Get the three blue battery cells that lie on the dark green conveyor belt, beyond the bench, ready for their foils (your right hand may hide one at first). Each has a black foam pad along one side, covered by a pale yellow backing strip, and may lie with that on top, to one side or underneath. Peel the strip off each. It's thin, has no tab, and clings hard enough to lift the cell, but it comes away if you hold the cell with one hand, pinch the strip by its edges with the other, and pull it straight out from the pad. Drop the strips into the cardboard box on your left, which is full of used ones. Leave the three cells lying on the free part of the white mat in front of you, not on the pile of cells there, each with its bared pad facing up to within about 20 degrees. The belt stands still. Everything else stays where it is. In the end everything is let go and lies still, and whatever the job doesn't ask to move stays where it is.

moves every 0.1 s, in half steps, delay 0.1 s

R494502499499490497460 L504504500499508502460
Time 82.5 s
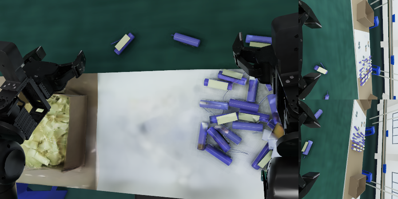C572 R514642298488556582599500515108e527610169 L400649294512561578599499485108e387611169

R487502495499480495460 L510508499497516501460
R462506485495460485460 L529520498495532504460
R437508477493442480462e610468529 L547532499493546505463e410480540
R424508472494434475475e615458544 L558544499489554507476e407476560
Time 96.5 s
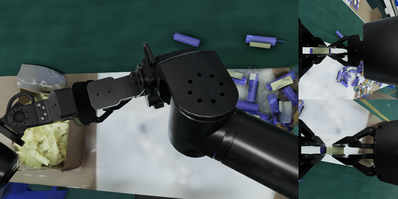C572 R449657268456590497474490596018e541594218 L439645264568568526526511404017e350594182

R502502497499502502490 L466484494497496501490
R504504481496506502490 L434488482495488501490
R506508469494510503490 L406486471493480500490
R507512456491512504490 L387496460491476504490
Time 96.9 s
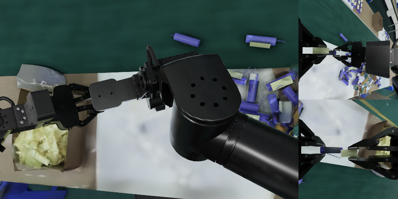C572 R450657265455589497478492597018e542595216 L428642261566569529533508406017e345588175

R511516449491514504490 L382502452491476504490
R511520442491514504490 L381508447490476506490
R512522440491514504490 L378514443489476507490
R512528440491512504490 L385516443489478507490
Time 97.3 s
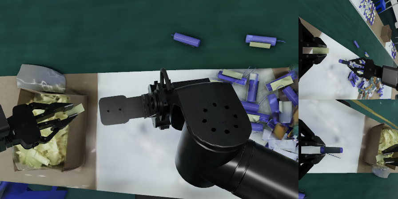C572 R453661255453588497488497599018e545597208 L404642252559573536549503413017e339576159

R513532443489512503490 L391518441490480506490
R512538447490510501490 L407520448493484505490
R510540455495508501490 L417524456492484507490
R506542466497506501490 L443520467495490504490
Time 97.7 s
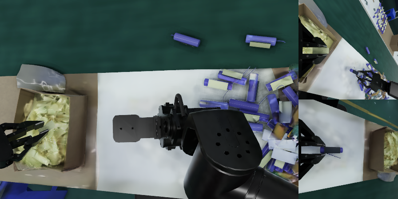C572 R455668245451587496495502600018e547600200 L385646242551577538559501419017e339569145

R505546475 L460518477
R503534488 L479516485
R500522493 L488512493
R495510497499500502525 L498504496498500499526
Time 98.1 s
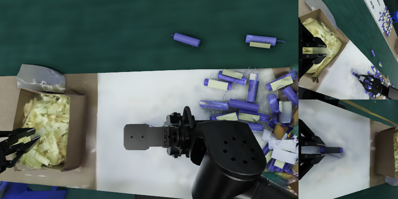C572 R457675243451587496497503600018e548601196 L380649240550577539560501420017e341567142

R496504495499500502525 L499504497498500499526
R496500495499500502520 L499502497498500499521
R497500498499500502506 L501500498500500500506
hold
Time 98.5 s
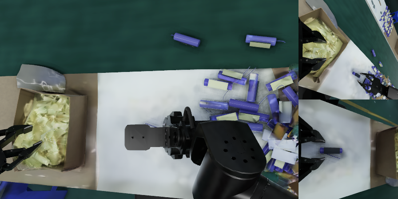C572 R456676242451587496496503600041e547601196 L380649239550577539561500420041e341567142

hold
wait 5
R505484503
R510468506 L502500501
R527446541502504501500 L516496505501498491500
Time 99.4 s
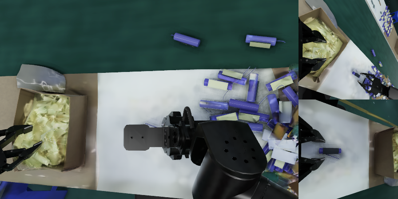C572 R457673242450587495497504600042e548600197 L380649239550577539560501420041e342568141

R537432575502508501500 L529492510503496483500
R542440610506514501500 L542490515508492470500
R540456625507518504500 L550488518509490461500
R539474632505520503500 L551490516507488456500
